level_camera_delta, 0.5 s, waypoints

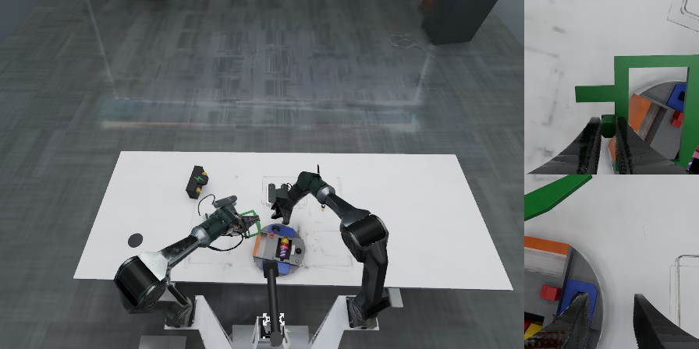R 29 955 433, -48 87 -8, 1 10 100, 32. L -99 918 356, 10 96 27, 95 -17 26, 11. Camera 1059, -2 85 53, 100 2 0

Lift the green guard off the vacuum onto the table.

R500499469510475493499 L464561503487480506489
